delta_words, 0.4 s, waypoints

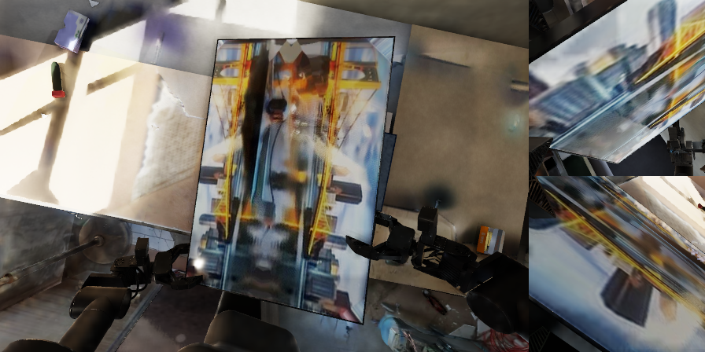R 275 656 -139, -69 70 21, 69 52 51, 103. L -170 759 -285, 97 26 0, 21 -78 -59, 103. Camera 785, 3 100 1, 100 -3 0

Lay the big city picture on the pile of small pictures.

R near 2 tipaway 4 ccw 3 tipright 1 L down 3 near 3 tipaway 8 cw 2
